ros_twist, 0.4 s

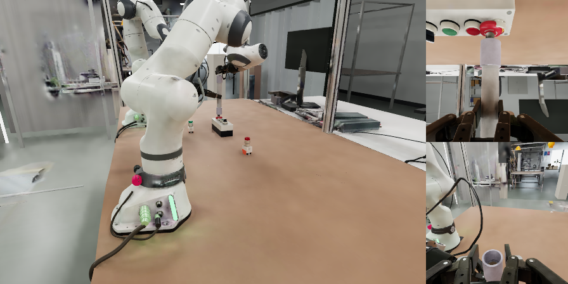R 410 231 334, -27 91 -31, 96 29 0, 43. L 401 240 201, 95 2 -31, -2 100 0, 27. Camera -50 -1213 454, 26 91 -33, 96 -28 -1

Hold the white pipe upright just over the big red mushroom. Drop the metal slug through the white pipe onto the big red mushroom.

right_twist: {linear: {x: 0.000, y: -0.001, z: 0.001}, angular: {x: 0.00, y: 0.00, z: 0.00}}
right_gripper: {position: 0.042}
left_twist: {linear: {x: 0.000, y: 0.000, z: 0.000}, angular: {x: 0.00, y: 0.00, z: 0.00}}
left_gripper: {position: 0.000}
